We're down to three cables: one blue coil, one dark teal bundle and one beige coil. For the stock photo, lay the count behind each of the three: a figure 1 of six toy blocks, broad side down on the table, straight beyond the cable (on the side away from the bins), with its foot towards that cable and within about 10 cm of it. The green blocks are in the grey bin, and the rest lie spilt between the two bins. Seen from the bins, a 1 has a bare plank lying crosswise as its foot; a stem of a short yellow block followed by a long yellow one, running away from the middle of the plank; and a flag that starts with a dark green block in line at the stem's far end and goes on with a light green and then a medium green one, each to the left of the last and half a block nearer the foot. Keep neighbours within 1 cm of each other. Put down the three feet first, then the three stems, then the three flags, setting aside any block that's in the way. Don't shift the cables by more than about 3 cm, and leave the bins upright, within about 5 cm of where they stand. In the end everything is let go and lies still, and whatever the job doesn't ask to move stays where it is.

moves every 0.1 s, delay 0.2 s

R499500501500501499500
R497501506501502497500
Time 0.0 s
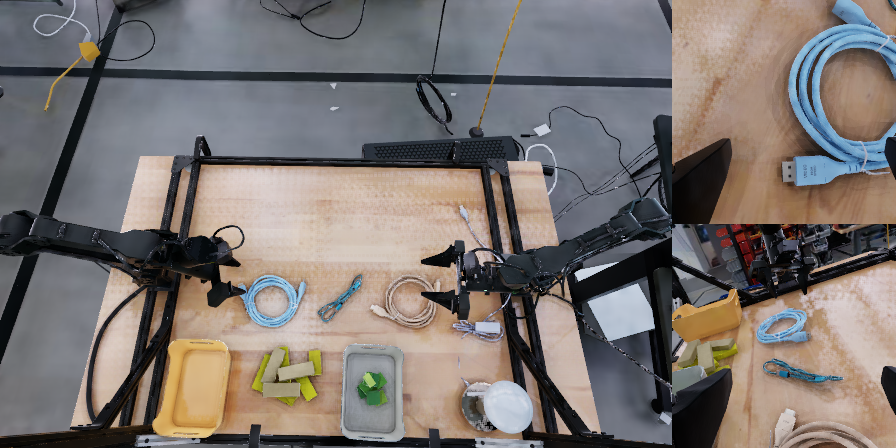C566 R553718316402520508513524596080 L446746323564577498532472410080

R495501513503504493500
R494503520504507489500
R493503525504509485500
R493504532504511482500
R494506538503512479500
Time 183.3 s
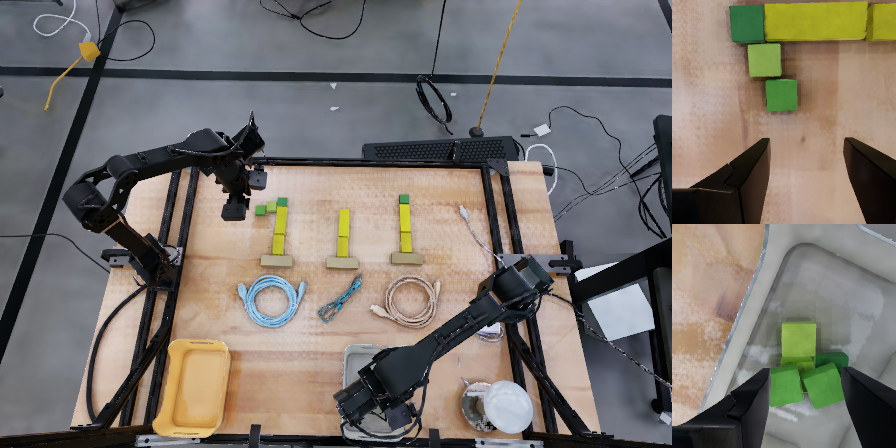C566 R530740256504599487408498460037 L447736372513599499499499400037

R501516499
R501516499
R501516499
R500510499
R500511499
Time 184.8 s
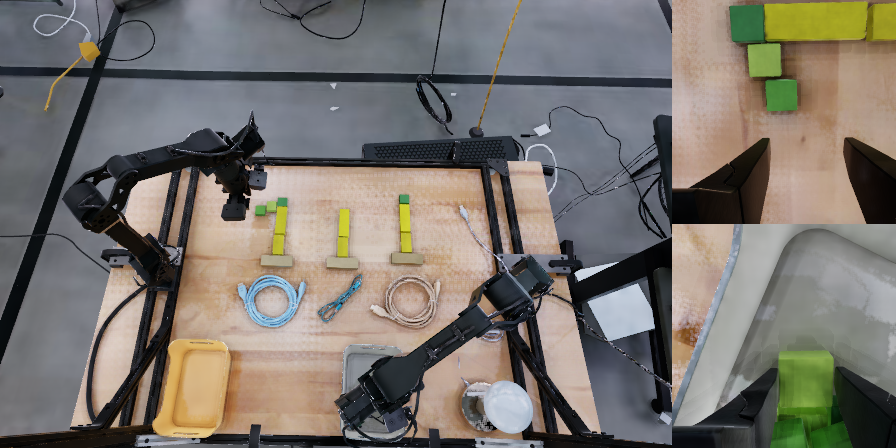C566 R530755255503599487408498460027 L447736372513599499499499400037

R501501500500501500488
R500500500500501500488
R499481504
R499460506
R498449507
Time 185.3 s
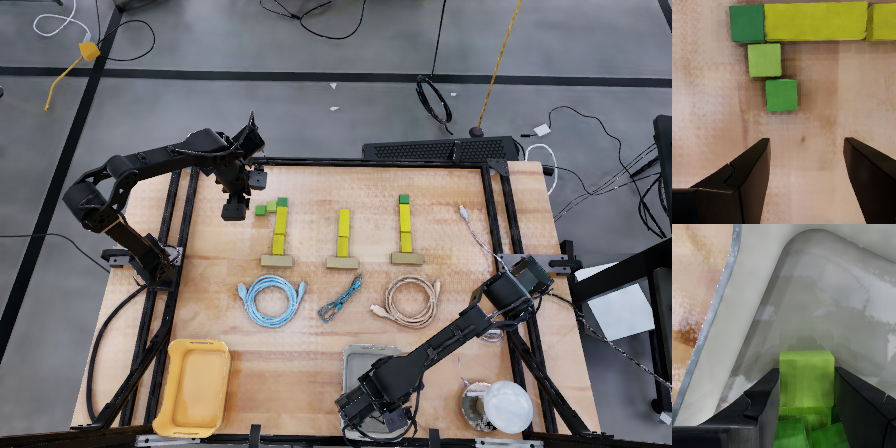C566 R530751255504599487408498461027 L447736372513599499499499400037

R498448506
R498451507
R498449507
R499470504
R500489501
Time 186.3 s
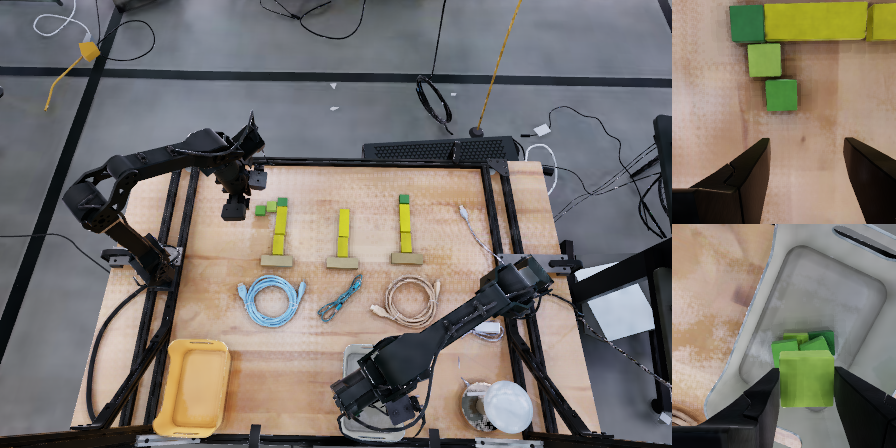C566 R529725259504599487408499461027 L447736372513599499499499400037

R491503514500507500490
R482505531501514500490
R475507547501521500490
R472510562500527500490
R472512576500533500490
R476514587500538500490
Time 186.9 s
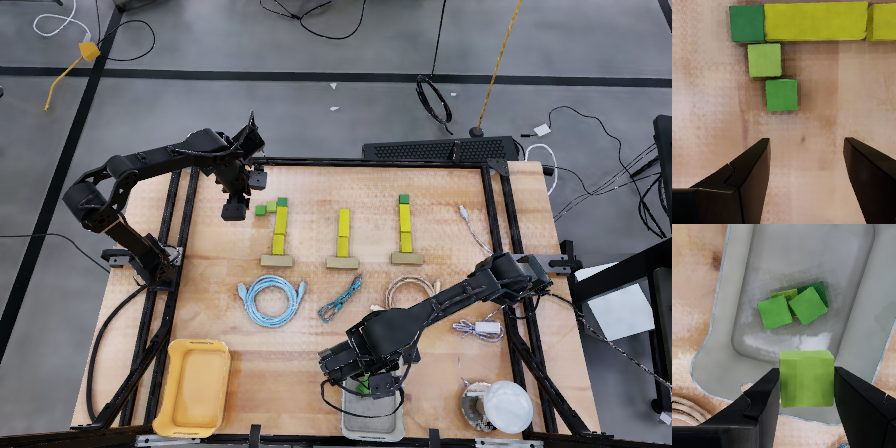C566 R521728276501599487401499487027 L447736372513599499499499400037

R483515596500541500490
R493517602500542500490
R504518605500543500490
R515518603500544500490
R525517597500544500490
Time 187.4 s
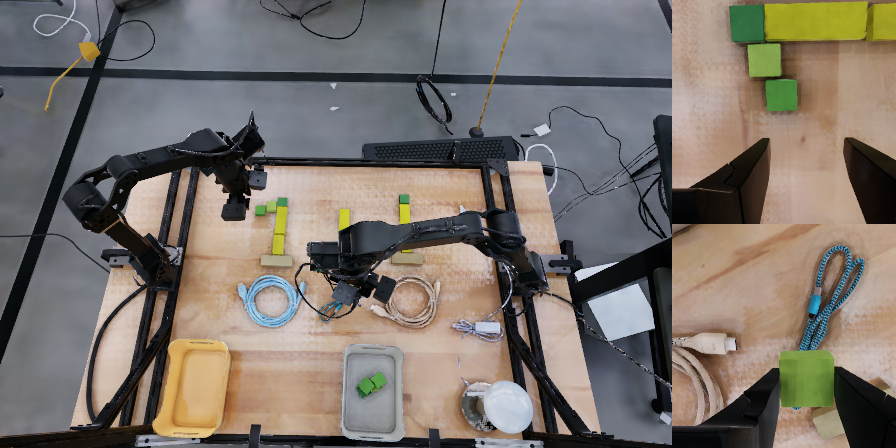C566 R515736325492599490416499554027 L447736372513599499499499400037

R534517589500541500490
R539516579500539500490
R542514569500535501490
R540511555500530501490
R536510543500525500490
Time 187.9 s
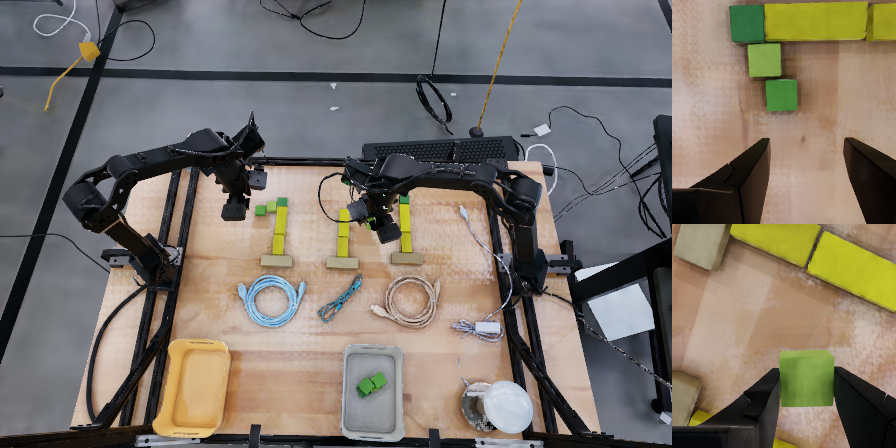C566 R533744367487599498472498596027 L447736372513599499499499400037

R527507529500519500490
R517505516499511500490
R507502506500504500490
hold
hold
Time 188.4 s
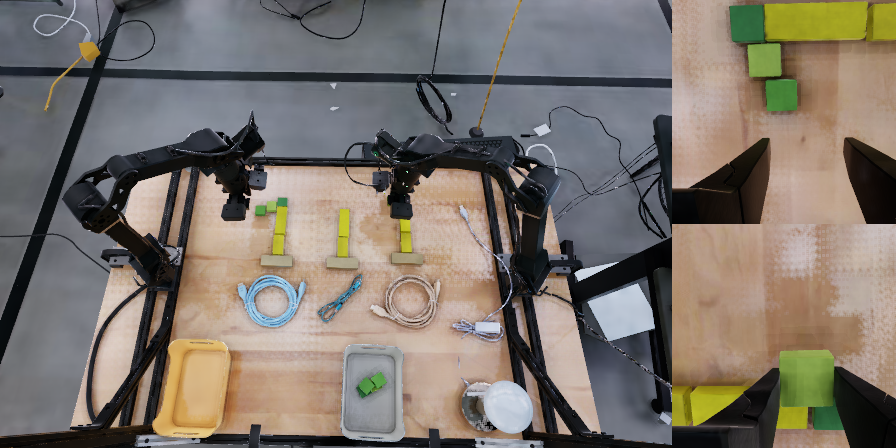C566 R545747380487599501500499600027 L447736372513599499499499400037

hold
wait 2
R502503504500501501490
R504507509500502502490
R504507508500502502490
R502510503
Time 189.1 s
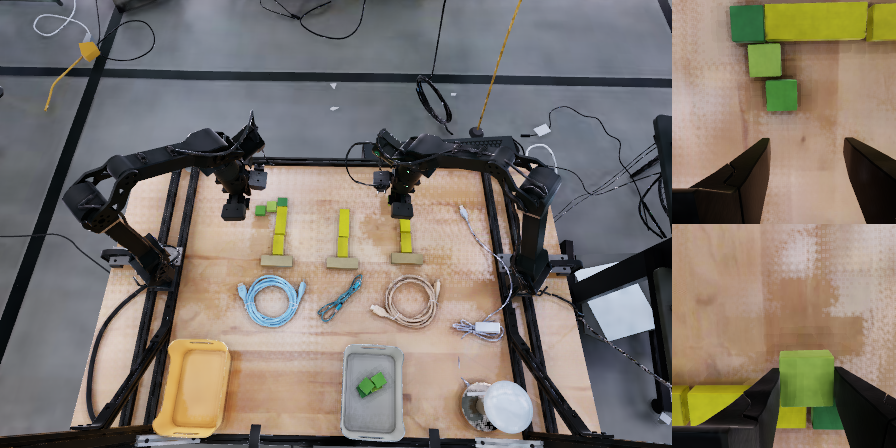C566 R545748382486599502501498600027 L447736372513599499499499400037

R501513500
R501516499
R500509500
R501506500
R502505500
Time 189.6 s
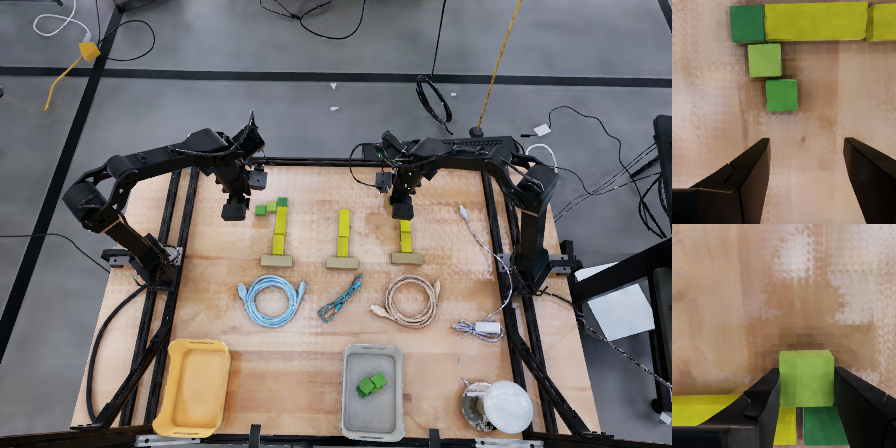C566 R546753383485599502502498600027 L447736372513599499499499400037

R501506499
R500504500
R500502500499500500514
R501501500499500500511
R500500500500500500508
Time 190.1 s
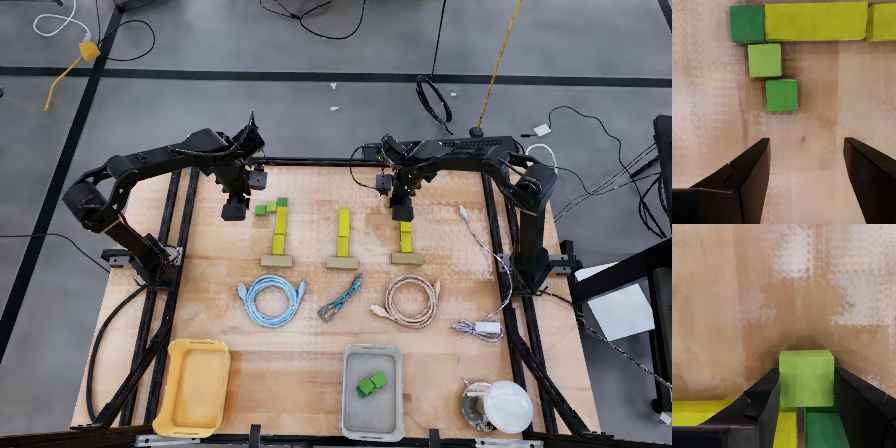C566 R546755382485599502502498600028 L447736372513599499499499400037

hold
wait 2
R500485500
R500470500
R499462494
R500463487
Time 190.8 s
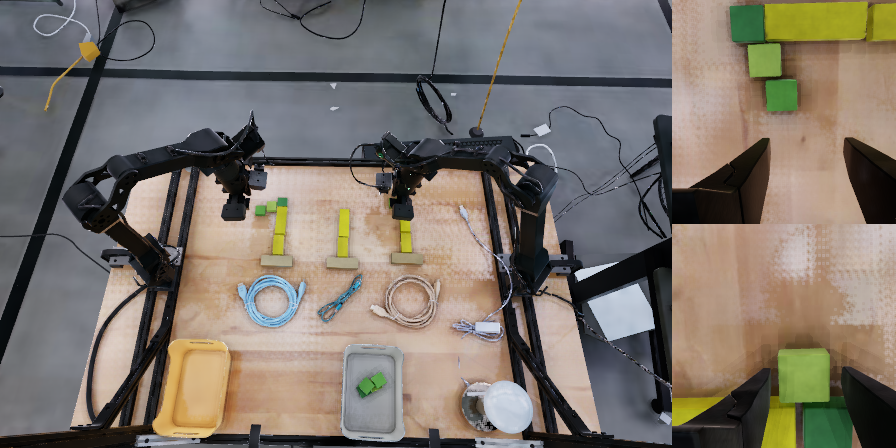C566 R546748382485599502502499600037 L447736372513599499499499400037

R498477491
R500492497
hold
hold
hold
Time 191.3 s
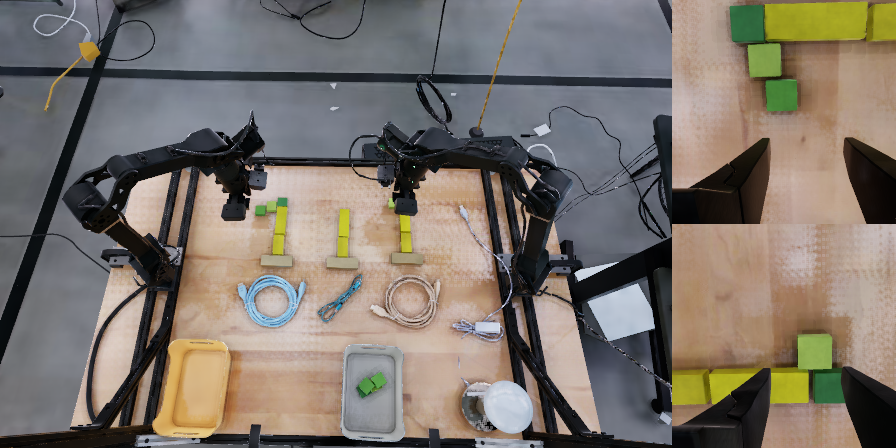C566 R546740379484599502502499600037 L447736372513599499499499400037

hold
R497500497
R489500490500497500500
R479498478500494500500
R470496466500491500500
R464495455500489500500
R460494442500487500500
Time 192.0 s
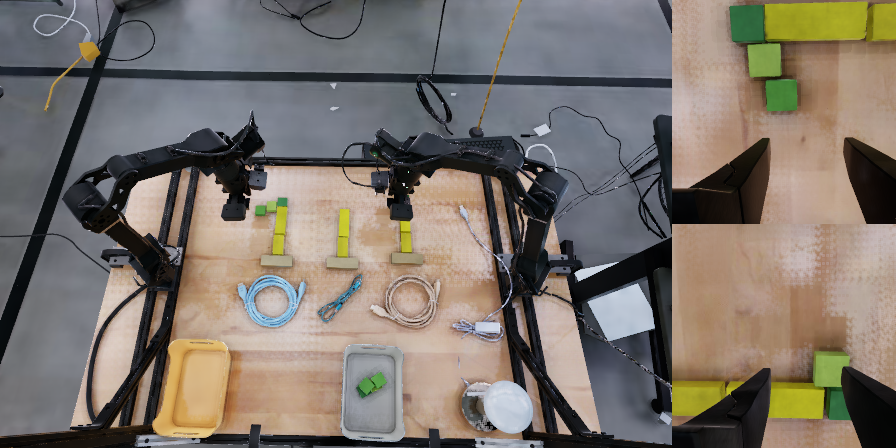C566 R538739372485599501494498600037 L447736372513599499499499400037

R460494430500485499500
R463494420500484499500
R469493412500483499500
R476493405500483499500
R485493401500483500500
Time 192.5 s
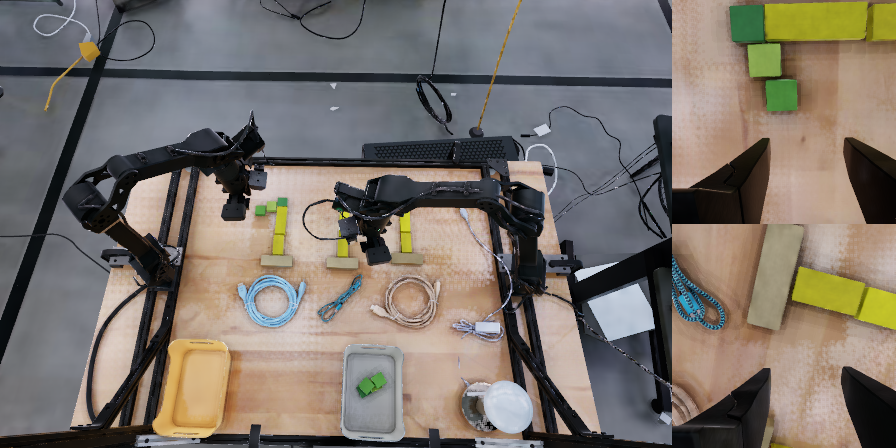C566 R519737336486599497468499595037 L447736372513599499499499400037

R494494401500483500500
R504495403500483500500
R512495409500484500500
R518495418500486500500
R521496429500488500500
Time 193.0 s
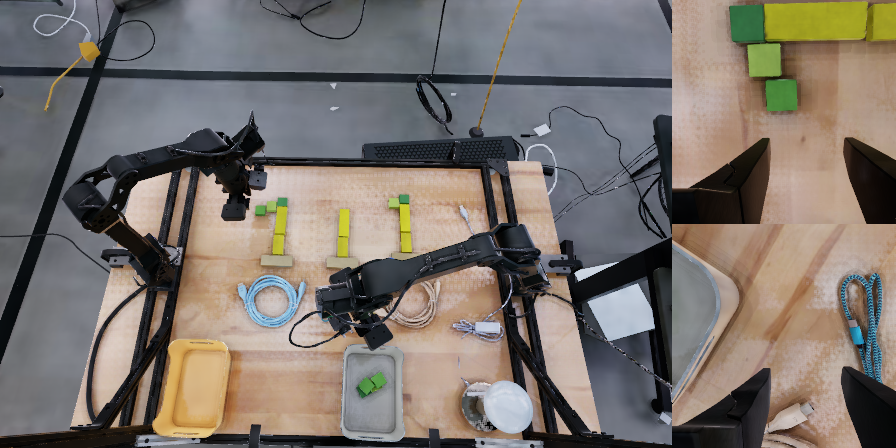C566 R517734288488599493442499581037 L447736372513599499499499400037

R521497444500491500500
R517497460500493500500
R510498477500496500500
R504500490
R501501498
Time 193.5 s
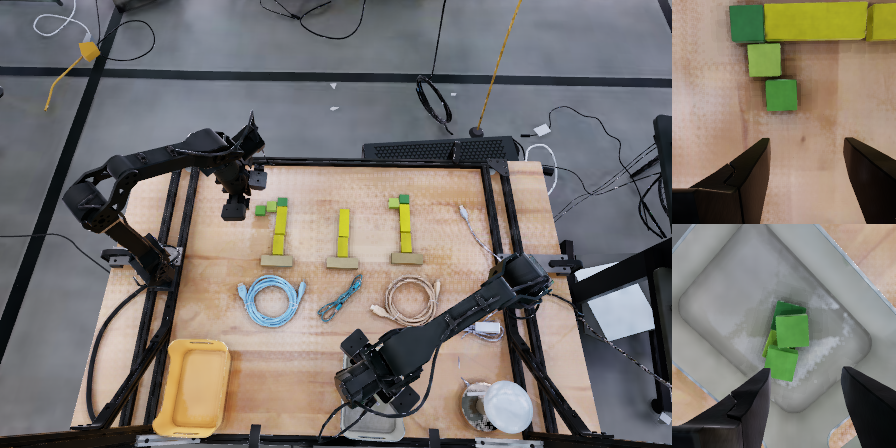C566 R525733262489599491430499571037 L447736372513599499499499400037

hold
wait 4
R499506500
R497511500500499500500
R498515500500498500500
R498515500500498500500
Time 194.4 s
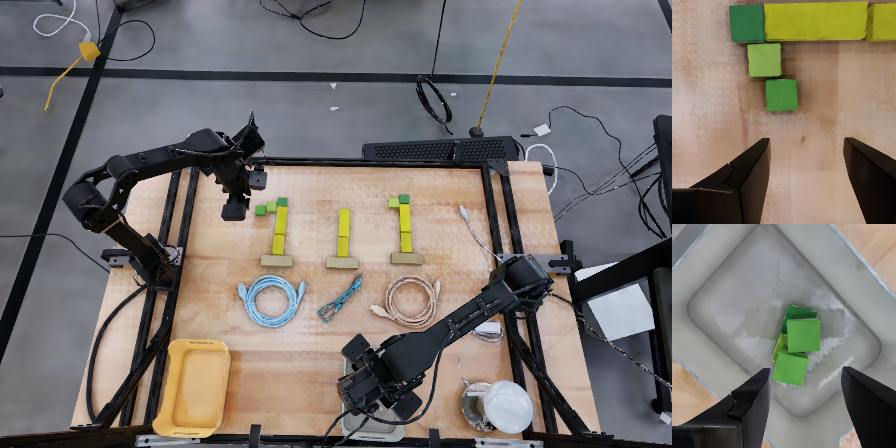C566 R525736262489599491430498571037 L447736372513599499499499400037

R498510500
R499510500500498500500
R499512499
R498515499500498500500
R498515499500498500500
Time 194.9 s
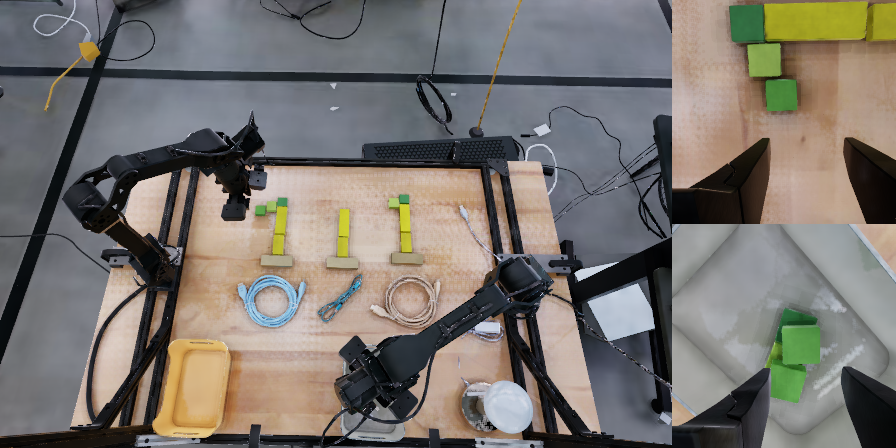C566 R524742262489599491428498569037 L447736372513599499499499400037

R499510499
R499510499
R499512499
R499514499
R499513498
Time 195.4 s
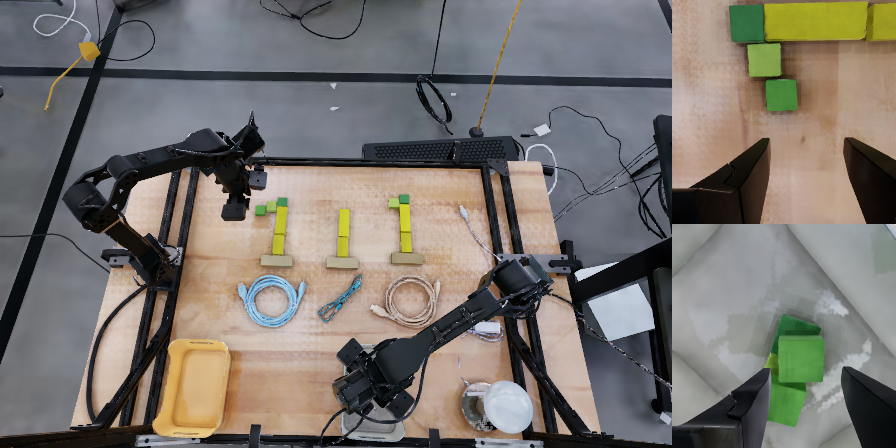C566 R523747262489599491427498568037 L447736372513599499499499400037

R499509499
R500507499
R500503499500499500477
R500501499500499500477
R500500500500500500486
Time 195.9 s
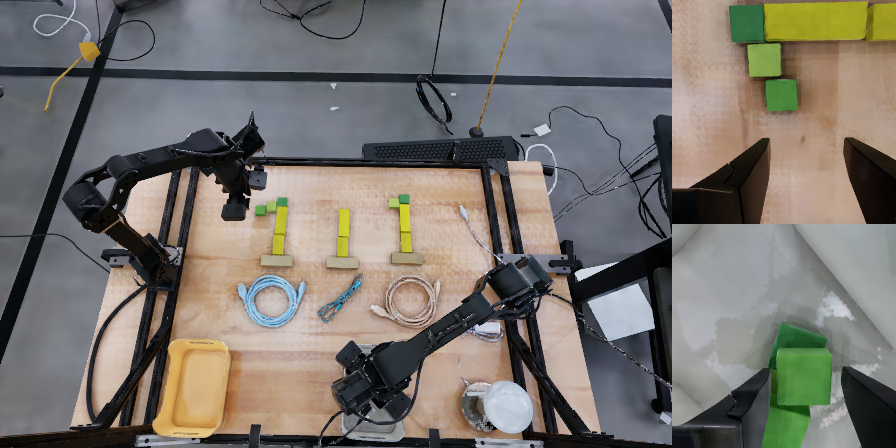C566 R523752262489599491427498568029 L447736372513599499499499400037

R500500500500500500488
R500500500500500500488
R500500499500500500488
R502484502
R504467503
R504456504
R505457505
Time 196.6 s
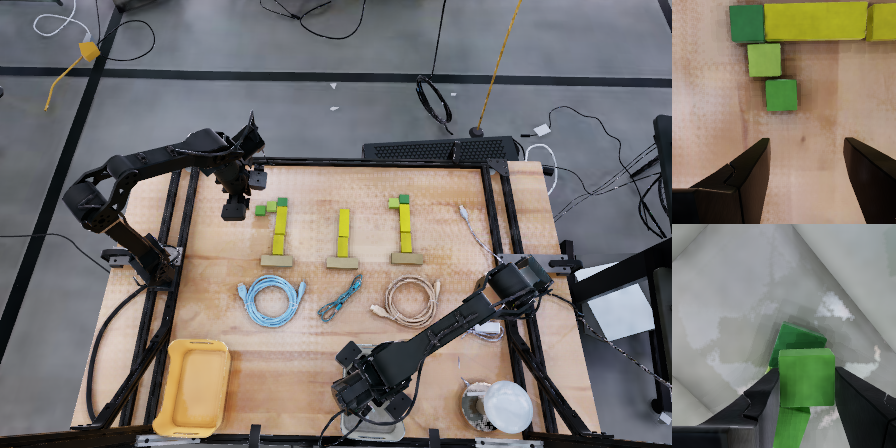C566 R524744262490599492426498568027 L447736372513599499499499400037

R504458504
R504458505
R502474502
R501492501
hold
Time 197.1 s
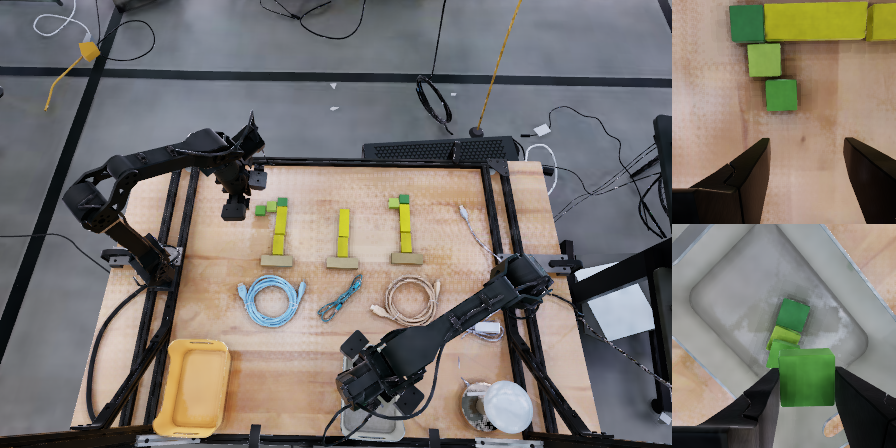C566 R525726264489599491427498568027 L447736372513599499499499400037

hold
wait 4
R498501504
R492503515500503500490
R484506532500507500490
R478509549500511500490
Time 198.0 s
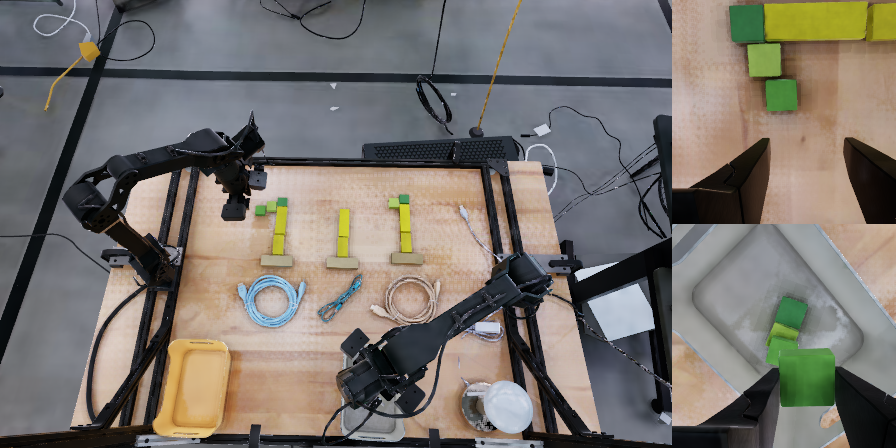C566 R523728268489599492428498570027 L447736372513599499499499400037

R476511563500513500490
R477514576500515500490
R481515586500516500490
R488516594500518500490
R497517598500519500490
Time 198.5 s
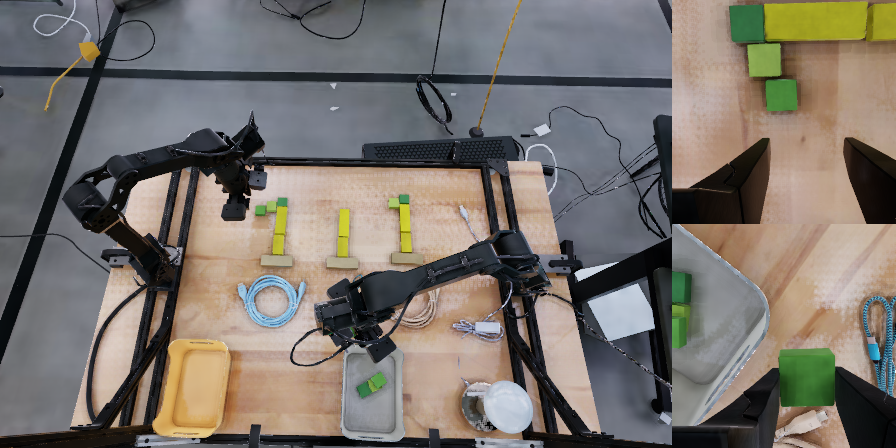C566 R514733299488599494445498583027 L447736372513599499499499400037

R507518600500519500490
R516518597500519500490
R524517592500519500490
R531516583500518500490
R534515572500516500490
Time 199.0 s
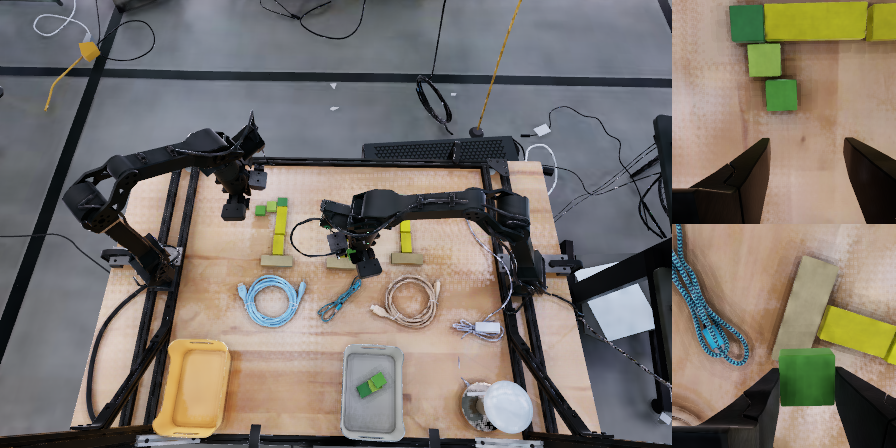C566 R519742348487599498476498597027 L447736372513599499499499400037

R534513560500514500490
R531510547500511500490
R525507532500508500490
R515504519500505500490
R506502507
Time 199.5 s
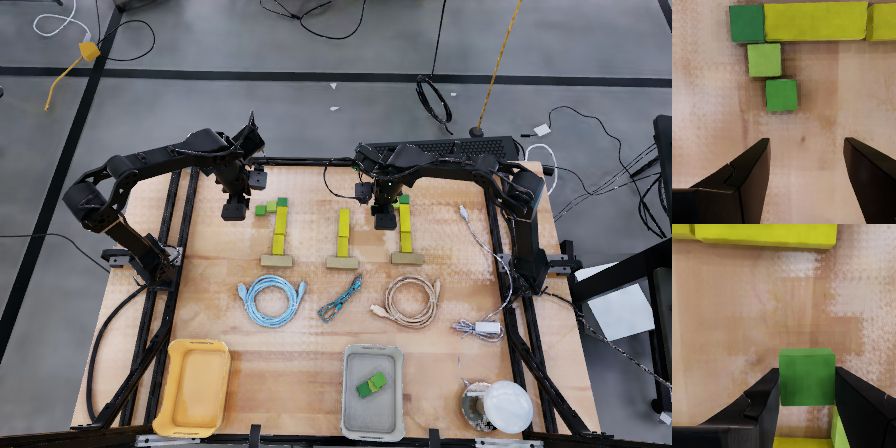C566 R536748376487599502498498600027 L447736372513599499499499400037

hold
hold
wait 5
R503503503500501501490
R507507507500503501490
R506506506
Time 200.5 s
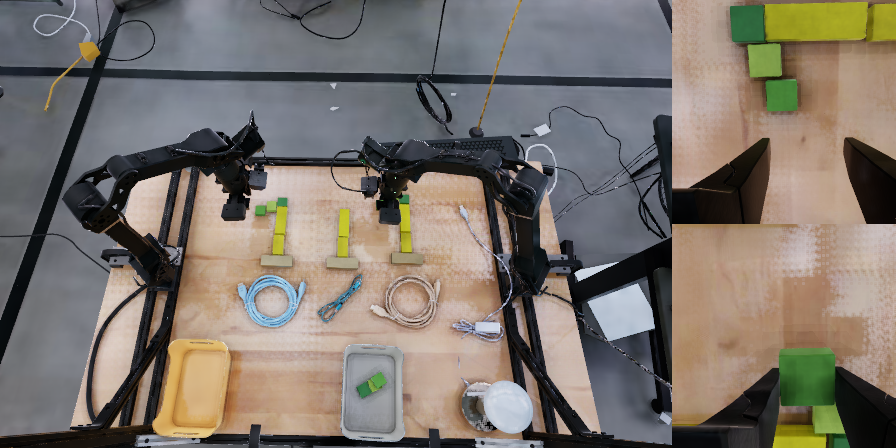C566 R537749378486599502500498600027 L447736372513599499499499400037

R502508503
R500512501
R501515501
R500509500
R500506500
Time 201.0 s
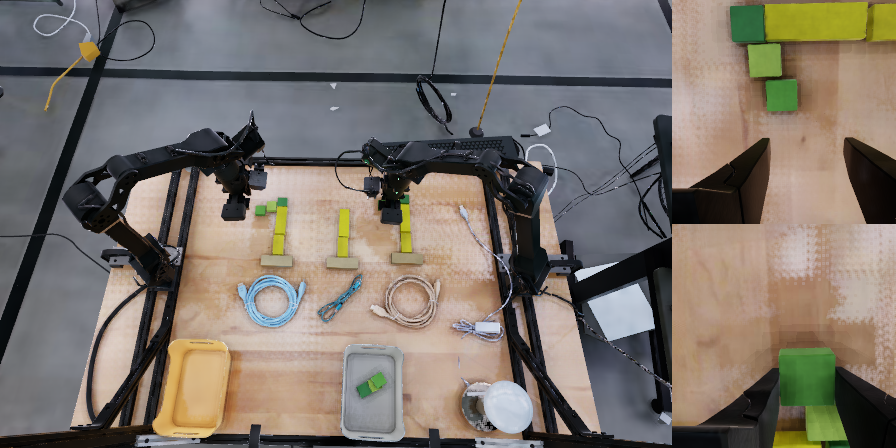C566 R539754379485599502502498600027 L447736372513599499499499400037

R501505501
R501505501
R500503501
R500502500499500500514
R500501499499500500511
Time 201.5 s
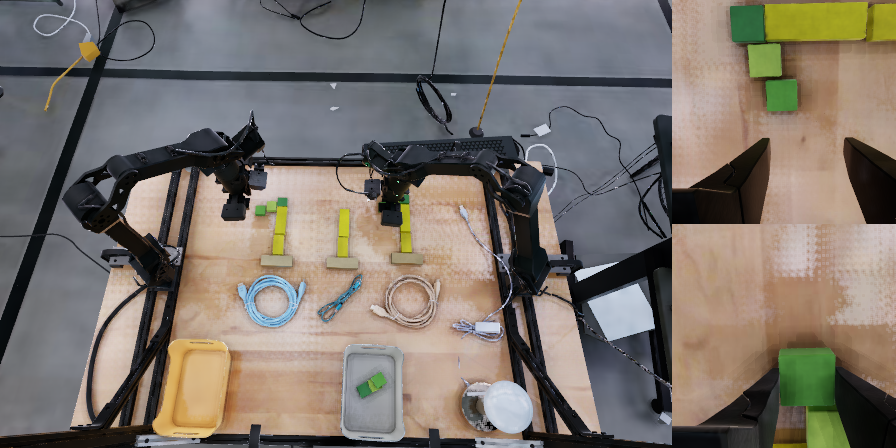C566 R539756379485599502502498600028 L447736372513599499499499400037

R500501500500500500508
hold
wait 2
R500485500
R500470500
R498461494
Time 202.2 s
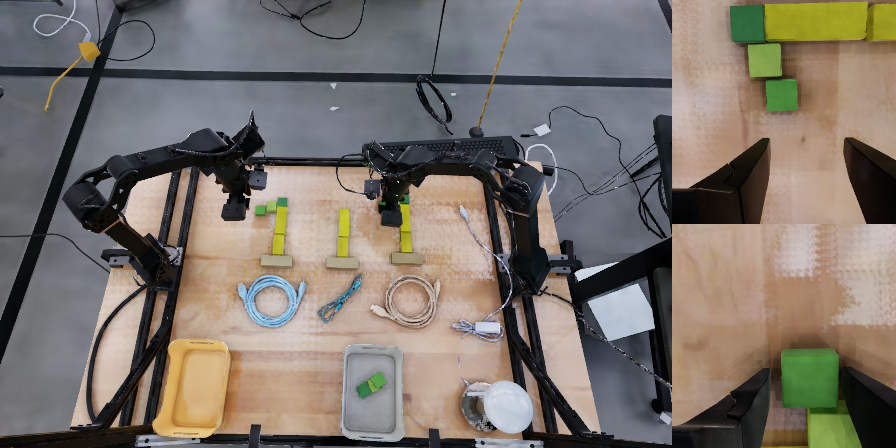C566 R539755379485599502502499600037 L447736372513599499499499400037

R499462487
R499477491
R500492498
hold
hold
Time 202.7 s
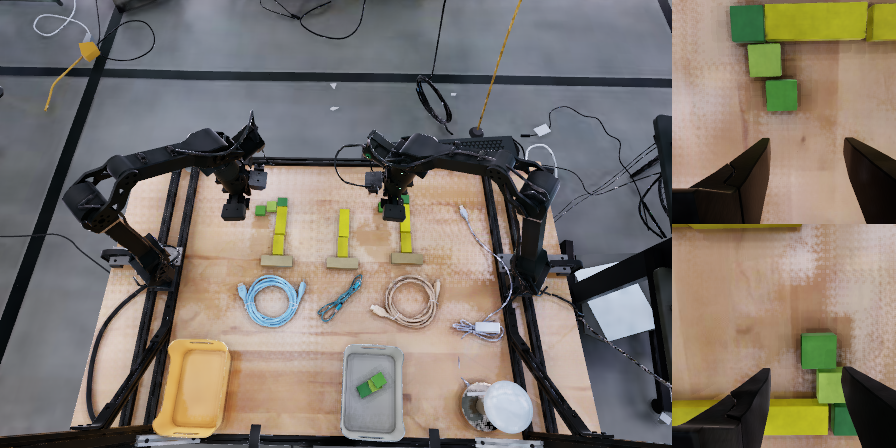C566 R539741376485599501502499600037 L447736372513599499499499400037

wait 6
R497499497
R489498488500498499500
R478497475499495499500
R469495461499494498500
R462493448499493498500
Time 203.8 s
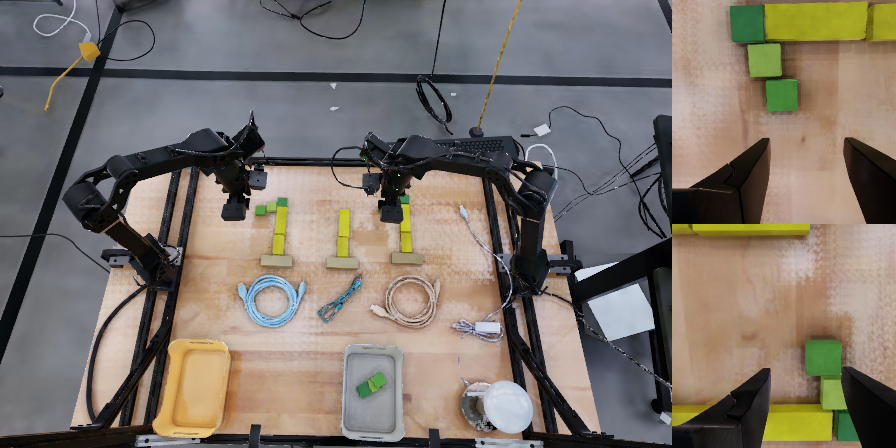C566 R534740372486599501499499600037 L447736372513599499499499400037

R460492434499492498500
R461493421499490497500
R467493411499489497500
R474492401499489497500
R484492396500489497500
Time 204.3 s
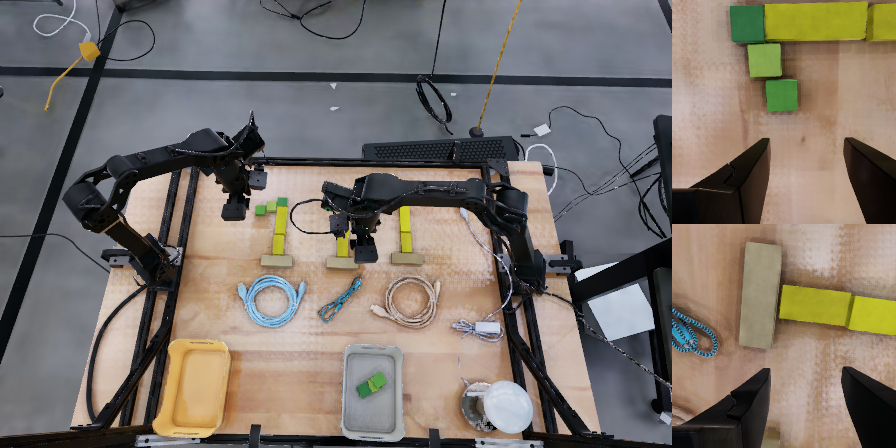C566 R514736332491600497481501598037 L447736372513599499499499400037

R495494394501489497500
R506495396501489497500
R515495403501490497500
R522495413502491498500
R525496425502492499500
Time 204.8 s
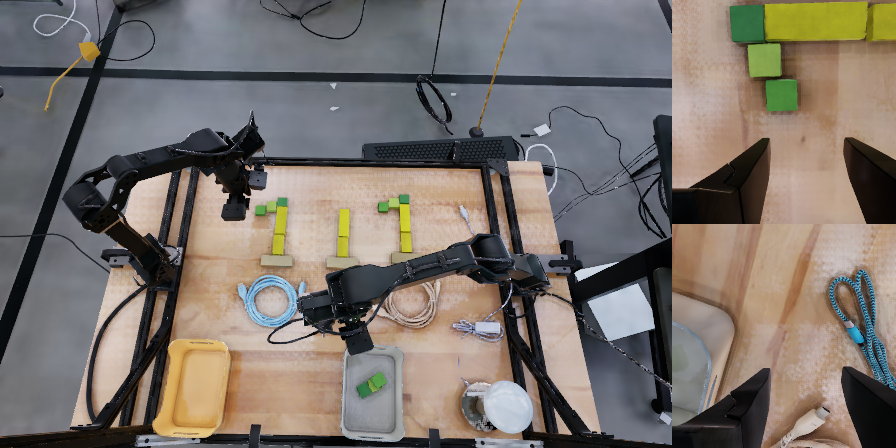C566 R514734282496600498463501593037 L447736372513599499499499400037

R526498439501493499500
R522499456501496499500
R513500475
R505501491
hold
